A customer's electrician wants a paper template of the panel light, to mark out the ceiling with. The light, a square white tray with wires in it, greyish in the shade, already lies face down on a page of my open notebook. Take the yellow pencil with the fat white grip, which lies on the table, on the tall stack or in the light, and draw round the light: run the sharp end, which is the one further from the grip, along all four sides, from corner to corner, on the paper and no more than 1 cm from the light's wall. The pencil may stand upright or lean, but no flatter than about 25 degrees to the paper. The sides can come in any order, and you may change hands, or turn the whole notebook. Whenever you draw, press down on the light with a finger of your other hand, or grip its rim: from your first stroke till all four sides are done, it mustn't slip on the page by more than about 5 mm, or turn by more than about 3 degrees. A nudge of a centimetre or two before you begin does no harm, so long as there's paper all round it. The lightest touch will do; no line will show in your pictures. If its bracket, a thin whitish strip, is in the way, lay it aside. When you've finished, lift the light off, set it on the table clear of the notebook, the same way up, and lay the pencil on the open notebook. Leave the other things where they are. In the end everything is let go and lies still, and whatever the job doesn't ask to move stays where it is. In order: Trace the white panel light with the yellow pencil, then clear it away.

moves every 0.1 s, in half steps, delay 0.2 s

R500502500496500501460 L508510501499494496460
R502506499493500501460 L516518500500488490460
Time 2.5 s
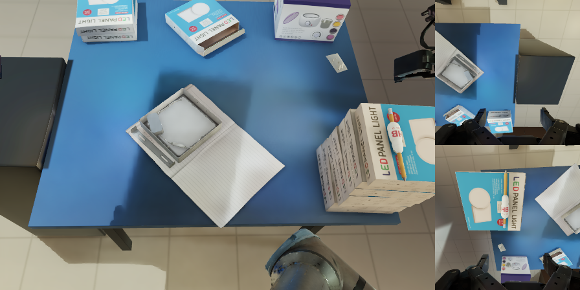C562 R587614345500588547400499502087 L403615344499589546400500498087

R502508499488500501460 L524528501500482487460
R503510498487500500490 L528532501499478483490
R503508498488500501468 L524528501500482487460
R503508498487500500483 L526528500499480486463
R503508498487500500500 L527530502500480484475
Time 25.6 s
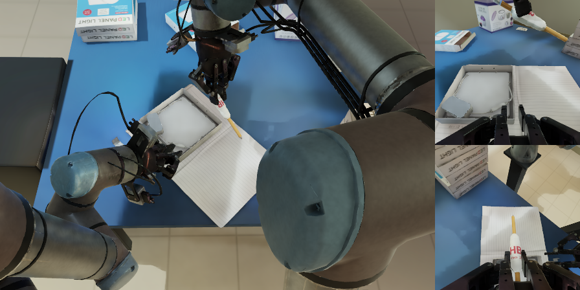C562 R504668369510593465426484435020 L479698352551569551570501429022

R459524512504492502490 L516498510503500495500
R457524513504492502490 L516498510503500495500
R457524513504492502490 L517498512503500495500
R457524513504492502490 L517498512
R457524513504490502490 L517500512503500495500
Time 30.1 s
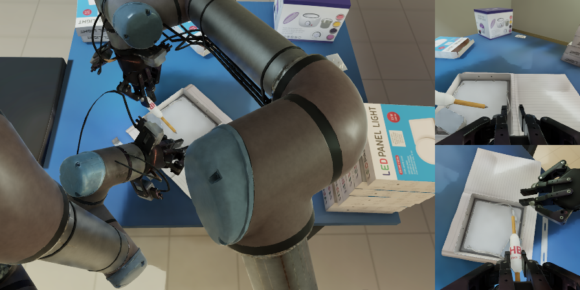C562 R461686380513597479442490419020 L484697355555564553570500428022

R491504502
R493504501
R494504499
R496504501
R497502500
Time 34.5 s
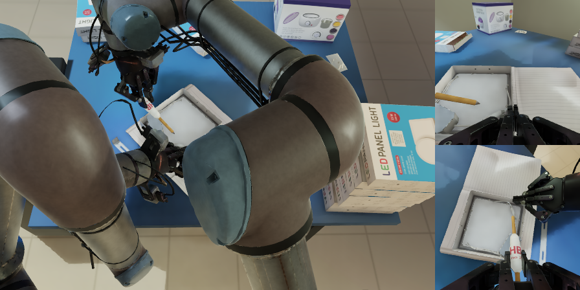C562 R460687380512597479443490419020 L486707357555564554570500428003

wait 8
R491504492
R485508484
R477510475500502500490
R472514468 L500502500
R470516465
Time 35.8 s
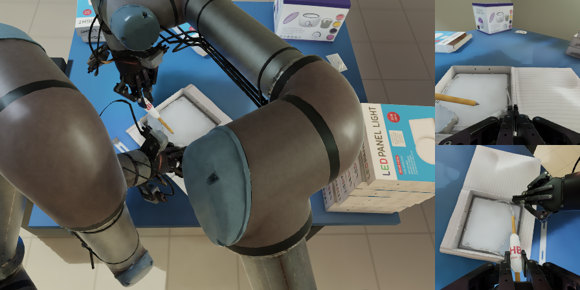C562 R459687379512597479442490419020 L486707357555564554570500428003

R469516464 L500504500
R470516465
R477522467 L500504500
R482530471 L500506500
R487534474 L500506500
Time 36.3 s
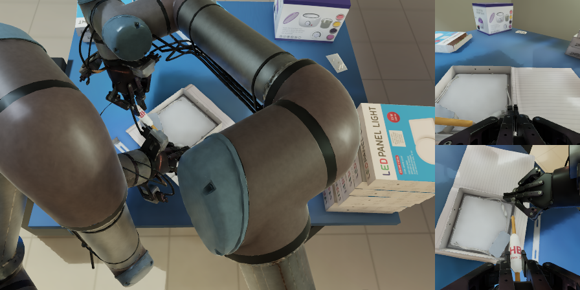C562 R455689374512597479442490419020 L486707357555563554570500428003

R499538476 L499506498
R507538474 L499506498
R514538476 L499506498
R522532473 L499506498
R528528471 L499506498
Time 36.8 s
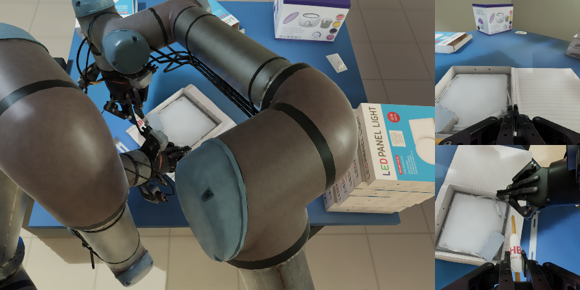C562 R453694371512597479442490419020 L486707357556563554570500428003

R532522470 L499506498
R536518469 L499506498
R529514475 L499506498
R530512476 L499506498
R528512478 L499506498
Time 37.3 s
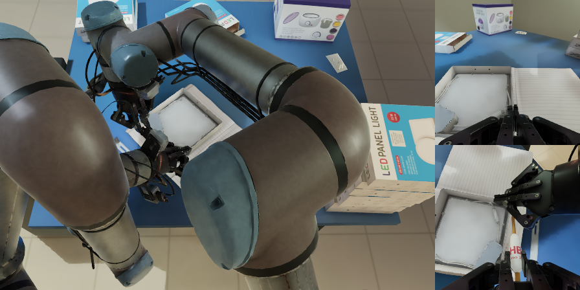C562 R457698367512597479442490419020 L486707357556563554570500428003

R523512484504502505490 L499506498
R517512489509502511490 L499506498
R506510495509500511490 L499506498
R494508499509496511490 L499506498
R481504505506488508490 L499506498
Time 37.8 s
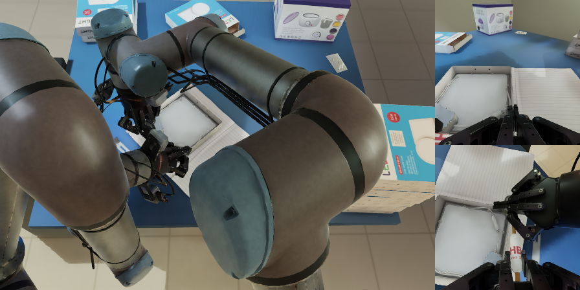C562 R461699364510598481441490420020 L486707357556563554570500428003

R471502508505482506490 L499506498
R461500513505478506490 L499506498
R466502512504480505490 L499506498
R464504513504480505490 L499506498
R463502511504478505490 L499506498
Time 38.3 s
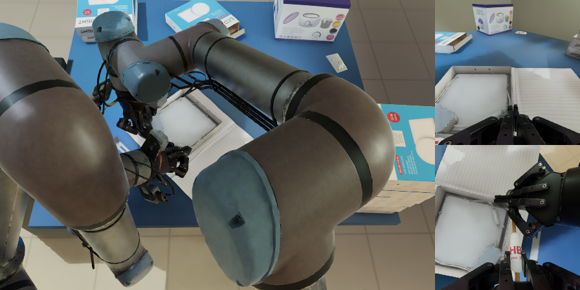C562 R458699365507599485447491416020 L486707357556563554570500428003

R460502514505476506490 L499506498
R457502513505474506490 L499506498
R459502519505480506490 L499506498
R460502524504486505490 L499506498
R461504528504492505490 L499506498
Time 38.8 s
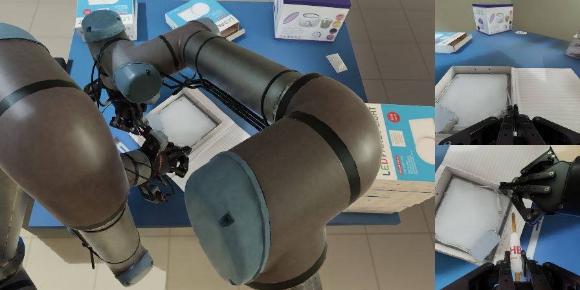C562 R452699367505599488457491410020 L486707357556563554570500428003

R462504533504496505490 L499506498
R471504525 L499506498
R474504528504502505490 L499506498
R475504530502506503490 L499506498
R476504534504510505490 L499506498
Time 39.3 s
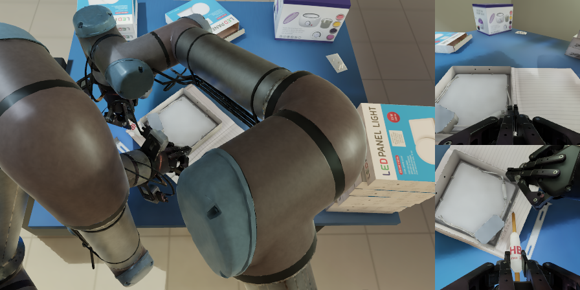C562 R447698371503600491461492408020 L486707357556563554570500428003

R474504538504514505490 L499506498
R477504536502514503490 L499506498
R478504537502514503490 L499506498
R478504537502514503490 L499506498
R477504539502514503490 L499506498
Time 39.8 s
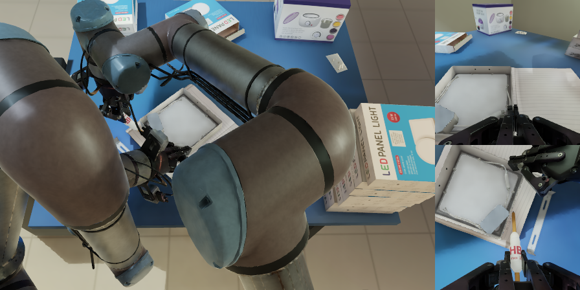C562 R443698376500600493457493410020 L486707357556563554570500428003

R475504540504516505490 L499506498
R480504533502512503490 L499506498
R480506533502514503490 L499506498
R479506535502514503490 L499506498
R478506537504514505490 L499506498
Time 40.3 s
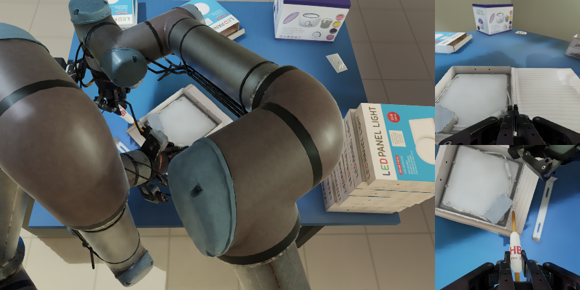C562 R440698382498600495451494413020 L486707357556563554570500428003

R477504539504514505490 L499506498
R477504539504516505490 L499506498
R475504540504516505490 L499506498
R477504539504516505490 L499506498
R480506533502514503490 L499506498
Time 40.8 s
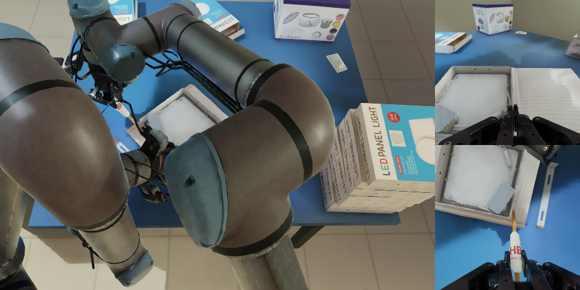C562 R437698388495600497444495417020 L486707357556563554570500428003

R482506529502512503490 L499506498
R494506528502512503490 L499506498
R505506526504514502490 L499506498
R517506528504516502490 L499506498
R525506529503518500490 L499506498
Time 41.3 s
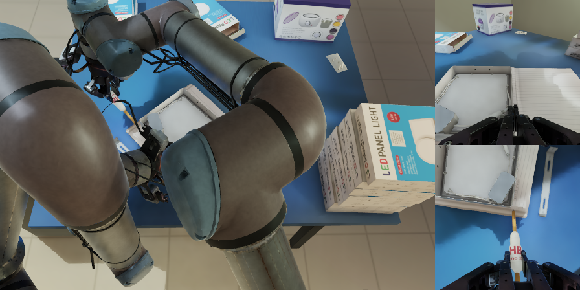C562 R434697393493600499439495421020 L486707357556563554570500428003

R532508531503520500490 L499506498
R535504531503522500490 L499506498
R536502533503522500490 L499506498
R536502533504522499490 L499506498
R538502532504522499490 L499506498
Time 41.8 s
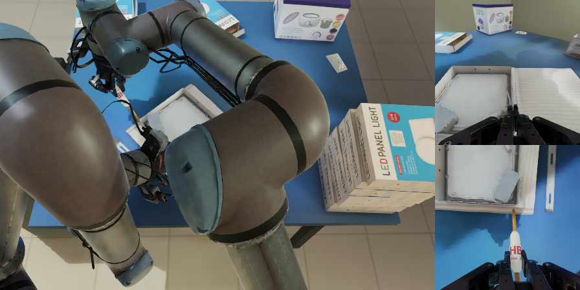C562 R437698397492600502431496427020 L486707357556563554570500428003

R538502532504522499490 L499506498
R530502525503518500490 L499506498
R531502526503518500490 L499506498
R531502526503518500490 L499506498
R535502528502520499490 L499506498
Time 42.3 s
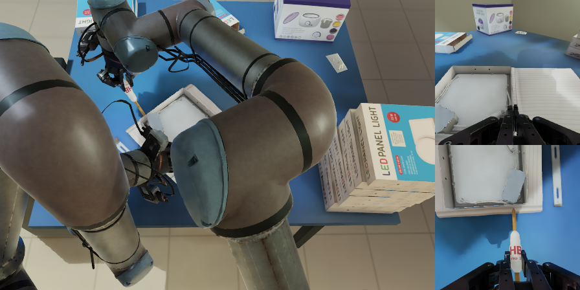C562 R442698402493600505424498435020 L486707357556563554570500428003

R529502523502516499490 L499506498
R530502525502518499490 L499506498
R531502524503518498490 L499506498
R534502527504520499490 L499506498
R529502521504516499490 L499506498
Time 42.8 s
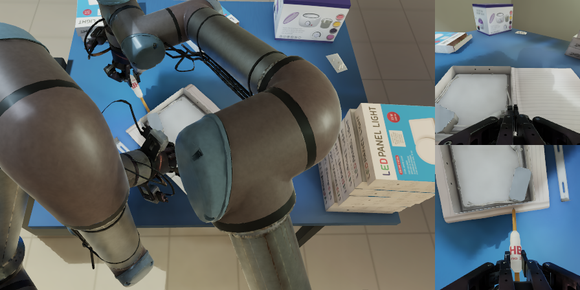C562 R447698406493600507418498443020 L486707357556563554570500428003

R531502524503518500490 L499506498
R533502525503518500490 L499506498
R535502526502520499490 L499506498
R530502522502516499490 L499506498
R530502522503518498490 L499506498
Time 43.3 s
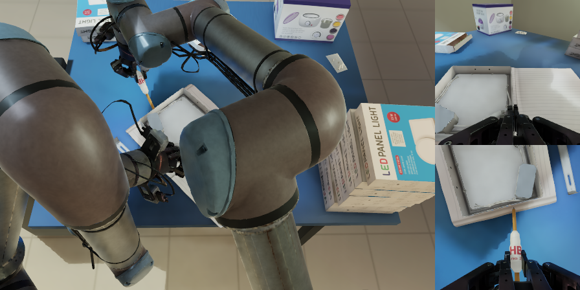C562 R451698410494599509413500451020 L486707357556563554570500428003

R531502524503518498490 L499506498
R535502526503520498490 L499506498
R529502521502516499490 L499506498
R532502521502518499490 L499506498
R533502522502518499490 L499506498
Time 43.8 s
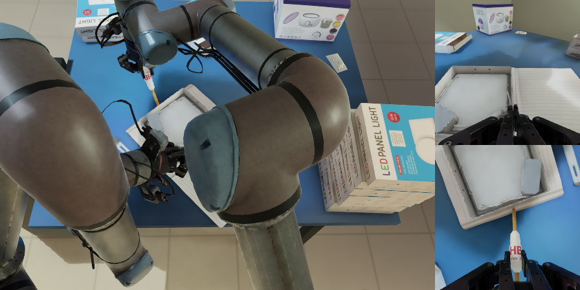C562 R456698414496599511409501459020 L486707357556563554570500428003

R535502526504520499490 L499506498
R529502521503516498490 L499506498
R532502521503518498490 L499506498
R533502522503518498490 L499506498
R537502524503520498490 L499506498
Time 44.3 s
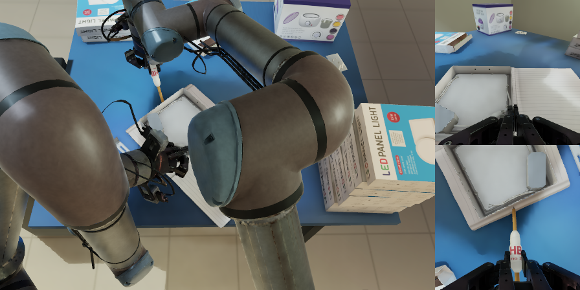C562 R460698417498599513405502468020 L486707357556563554570500428003

R541502526503522498490 L499506498
R541504526503522498490 L499506498
R540504525503522498490 L499506498
R540504525503522498490 L499506498
R540506525503522498490 L499506498
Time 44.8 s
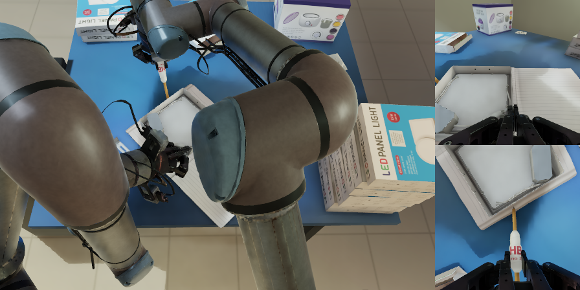C562 R466697421500599515403504478020 L486707357556563554570500428003

R539506523502520499490 L499506498
R537506522502520499490 L499506498
R535508521502518499490 L499506498
R530506519502518499490 L499506498
R526506517502516499490 L499506498
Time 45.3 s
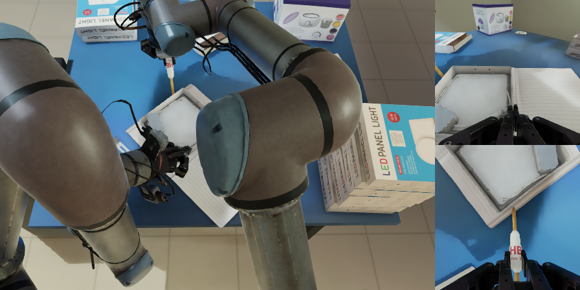C562 R471697425503599517401505489020 L486707357556563554570500428003

R525506516502514499490 L499506498
R524506514502512499490 L499506498
R523506513500512497490 L499506498
R521506511500510497490 L499506498
R519508511500510497490 L499506498
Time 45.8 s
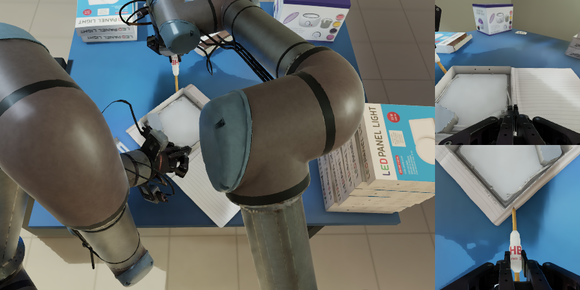C562 R475697427505598518400505497020 L486707357556563554570500428003

R516508508500508497490 L499506498
R515508506500508497490 L499506498
R515508506502508499490 L499506498
R512508506500506500490 L499506498
R512508506500506500490 L499506498
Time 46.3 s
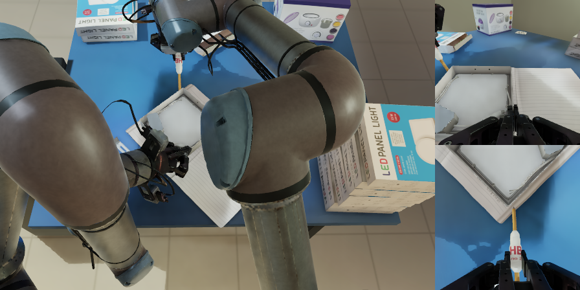C562 R478697429506598518400506502020 L486707357556563554570500428003

R511508504 L499506498
R510508503499504498490 L499506498
R507508502 L499506498
R507508502499504498490 L499506498
R508508504 L499506498
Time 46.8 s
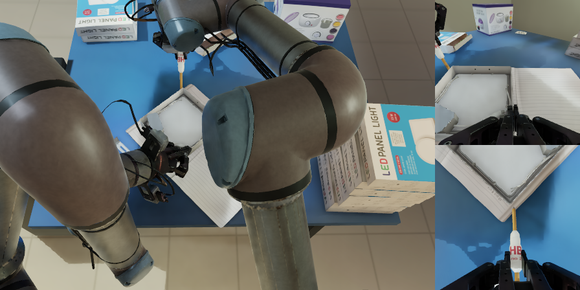C562 R480697430507598519400506505020 L486707357556563554570500428003

R510508503499504498490 L499506498
R510508503502504499490 L499506498
R510508503502504499490 L499506498
R510508503502504499490 L499506498
R510506503499504498490 L499506498
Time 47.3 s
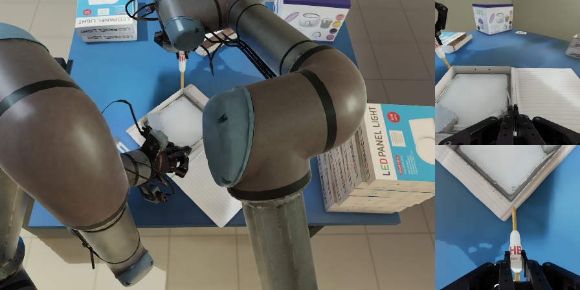C562 R481697431508598519400507507020 L486707357556563554570500428003

R510506503499504498490 L499506498
R507504502 L499506498
R504506502 L499506498
R503506500 L499506498
R502508499 L499506498
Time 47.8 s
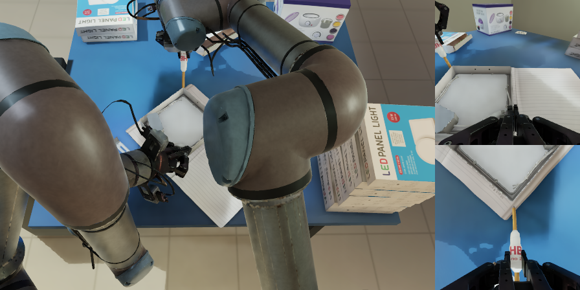C562 R482697431508598519401507509020 L486707357556563554570500428003

R502508499 L499506498
R502506499 L499506498
R502506499 L499506498
R502504499 L499506498
L499506498
L499506498
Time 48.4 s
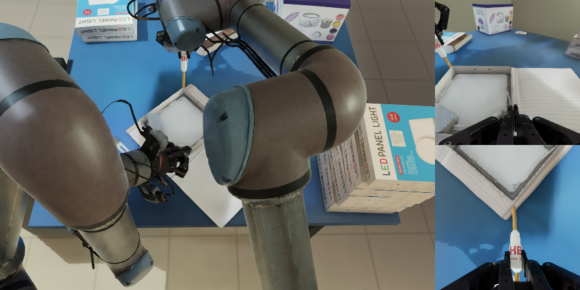C562 R482698431509598519401507509020 L486707357556563554570500428003

L499506498
L499506498
L499506498
L499506498
L499506498
L499506498
R500496503507500499490 L499506498
R498496504513498497490 L499506498
R506496501513502497490 L499506498
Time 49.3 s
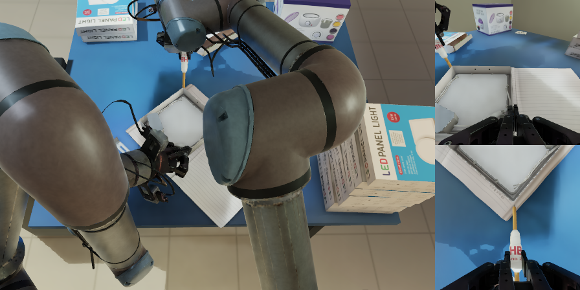C562 R482698431509598518401507509020 L486707357556563554570500428003

R511492494512506496490 L499506498
R523494487509512495490 L499506498
R531494481508518497490 L499506498
R535494477505520496490 L499506498
R537492476503522498490 L499506498
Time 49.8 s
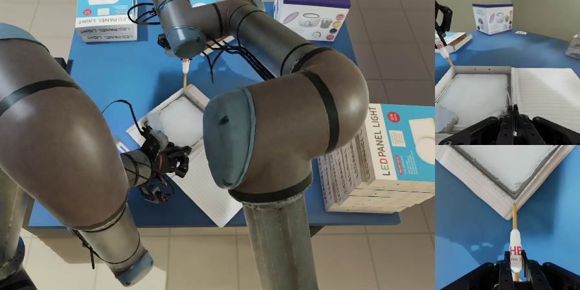C562 R484699430511597523401509512020 L486707357556563554570500428003

R535492477503522498490 L499506498
R537492476503522498490 L499506498
R537494476503522498490 L499506498
R539494475503522498490 L499506498
R531494481503518498490 L499506498
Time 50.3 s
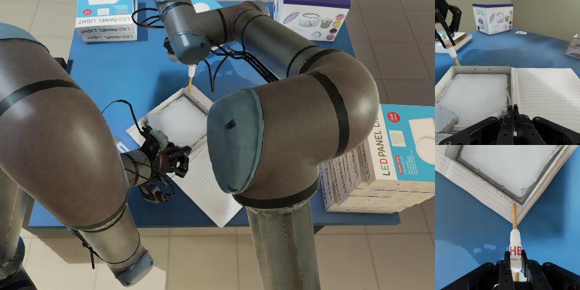C562 R489698427515596523403510522020 L486707357556563554570500428003

R531494481503518498490 L499506498
R532494480503520498490 L499506498
R535494477503520498490 L499506498
R529494482503518498490 L499506498
R530494479503518498490 L499506498
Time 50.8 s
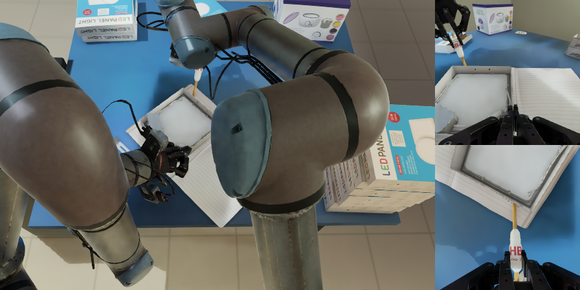C562 R494699423519596522406512532020 L486707357556563554570500428003

R531494478503518498490 L499506498
R534494476503520498490 L499506498
R528494481502516499490 L499506498
R530494479502518499490 L499506498
R531494478503518498490 L499506498
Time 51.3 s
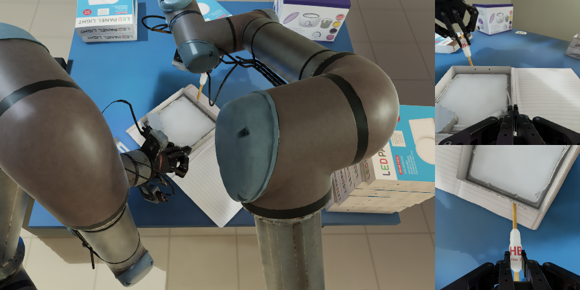C562 R499699419523595521410513541020 L486707357556563554570500428003

R534494476502520496490 L499506498
R528494481502518496490 L499506498
R528494478500518497490 L499506498
R530494476500518497490 L499506498
R535494473500520497490 L499506498
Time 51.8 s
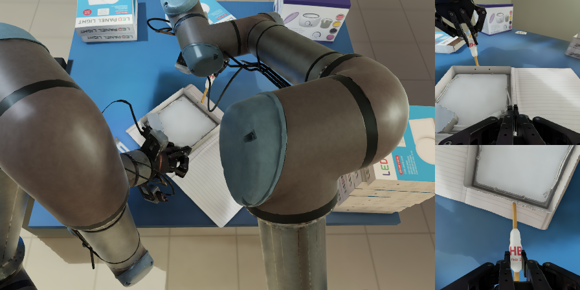C562 R504698416526595519414514549020 L486707357556563554570500428003

R528494478502516499490 L499506498
R530494476503518498490 L499506498
R531494475503518498490 L499506498
R533494471502520496490 L499506498
R528494478500518497490 L499506498
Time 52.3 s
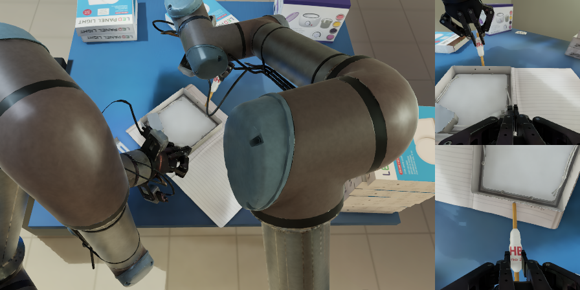C562 R508698412529594517419515557020 L486707357556563554570500428003

R529494475500518497490 L499506498
R529494475500518497490 L499506498
R532494472500520497490 L499506498
R535496470502522496490 L499506498
R536496469502522496490 L499506498
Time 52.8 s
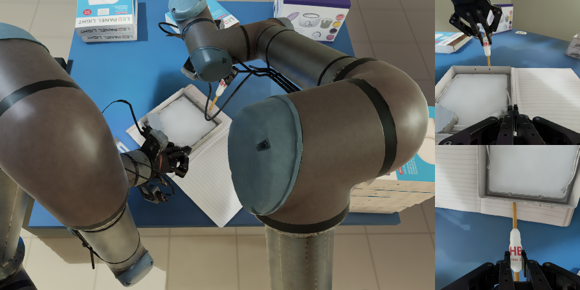C562 R513698408532594514425516565020 L486707357556563554570500428003

R536496469502522496490 L499506498
R535496467502522496490 L499506498
R535496467500522497490 L499506498
R534494466500524497490 L499506498
R536494464500524497490 L499506498
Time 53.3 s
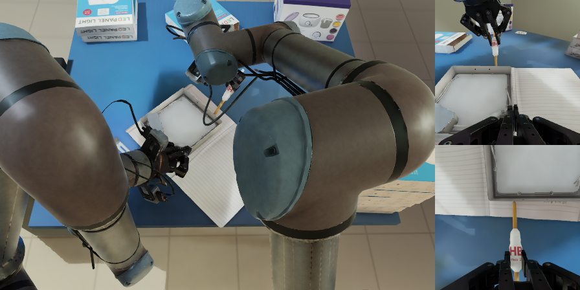C562 R518698403535593510433517573020 L486707357556563554570500428003

R536494464500524497490 L499506498
R532496470500520497490 L499506498
R532496470500520497490 L499506498
R532496470499520496490 L499506498
R532496467499520496490 L499506498
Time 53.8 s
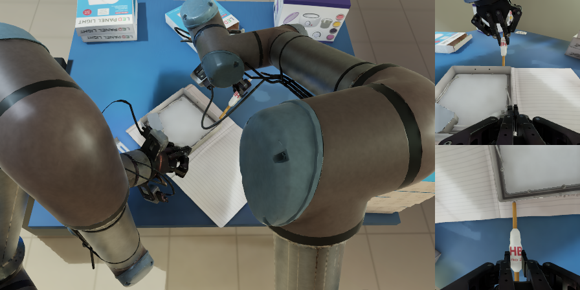C562 R523698398538592506443519580020 L486707357556563554570500428003

R532496467501522494490 L499506498
R525494473500516497490 L499506498
R524496476502516496490 L499506498
R523496477500516497490 L499506498
R514496476500516497490 L499506498
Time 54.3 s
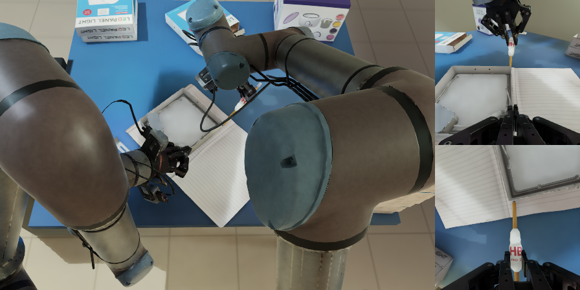C562 R528698393540592501452520585020 L486707357556563554570500428003

R506496475500516497490 L499506498
R496496470500518497490 L499506498
R490494465499522496490 L499506498
R483494460499524496490 L499506498
R482496458499526496490 L499506498
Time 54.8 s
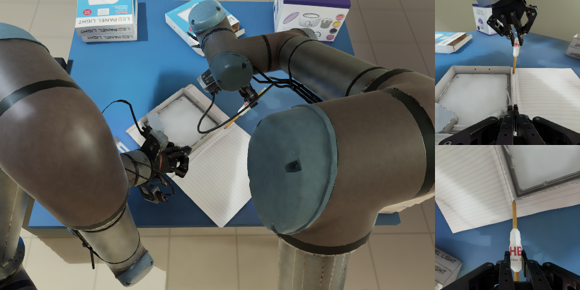C562 R530698389542591497459521589020 L486707357556563554570500428003

R479494460499526496490 L499506498
R478494459499526496490 L499506498
R479494463499524496490 L499506498
R479494460499524496490 L499506498
R479496460499526496490 L499506498
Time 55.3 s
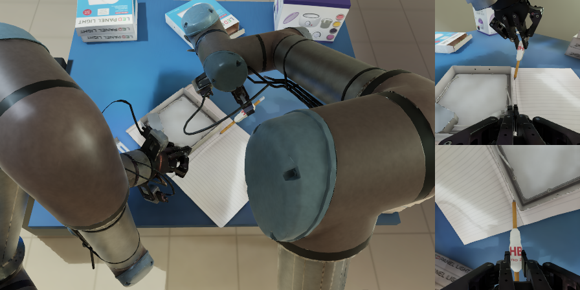C562 R527698383543590491472523593020 L486707357556563554570500428003

R479496463500524497490 L499506498
R477496462499524498490 L499506498
R477496462499524498490 L499506498
R479494463499524498490 L499506498
R477494462498524497490 L499506498
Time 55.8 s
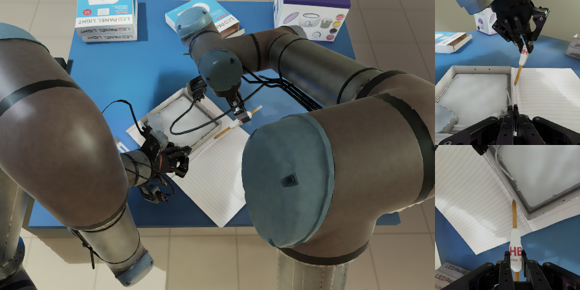C562 R524698377544589484484525596020 L486707357556563554570500428003

R476494460498524497490 L499506498
R477494462498524497490 L499506498
R475496461498524497490 L499506498
R475496461498524497490 L499506498
R476496463499524498490 L499506498
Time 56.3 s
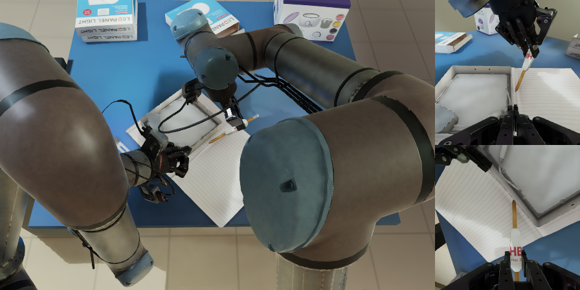C562 R521698370543588477497527596020 L486707357556563554570500428003

R475496461499524498490 L499506498
R475498461499524498490 L499506498
R475496461498522497490 L499506498
R473496460498522497490 L499506498
R473496460498522497490 L499506498
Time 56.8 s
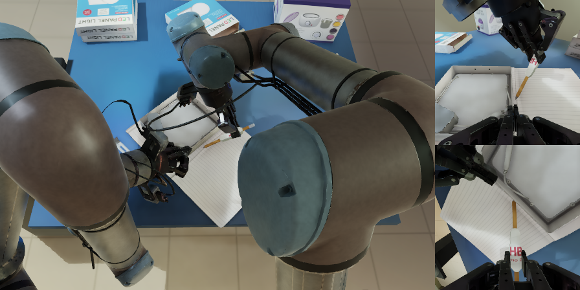C562 R518698364541587471509528596020 L486707357556563554570500428003

R472496461496522498490 L499506498
R471496459496524498490 L499506498
R471496459497524500490 L499506498
R475496469499518498490 L499506498
R475496469499518498490 L499506498
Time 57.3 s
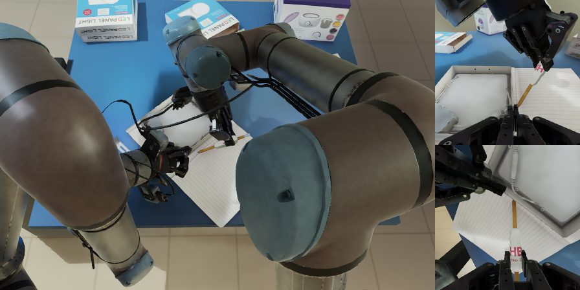C562 R514698358538585464521530593020 L486707357556563554570500428003

R474496467499518498490 L499506498
R473496463496520498490 L499506498
R472496461496520498490 L499506498
R472498461496520498490 L499506498
R470498462496520498490 L499506498
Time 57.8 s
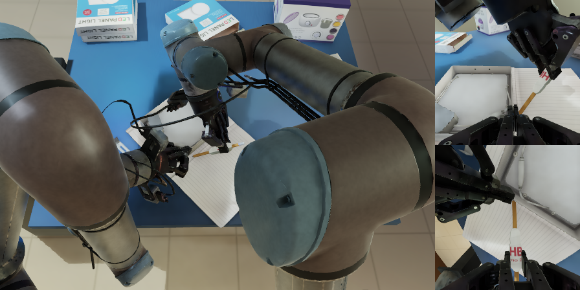C562 R511698353535584459530531590020 L486707357556563554570500428003

R470498462497520500490 L499506498
R469498461497520500490 L499506498
R472496464497518500490 L499506498
R474496467497518500490 L499506498
R476496470497516500490 L499506498
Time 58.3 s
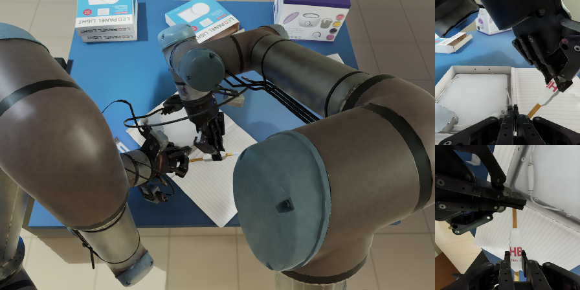C562 R506698347531583454540533586020 L486707357556563554570500428003

R483498478499512498490 L499506498
R486498486499508498490 L499506498
R500492490 L499506498
R514486492 L499506498
R519484492 L499506498
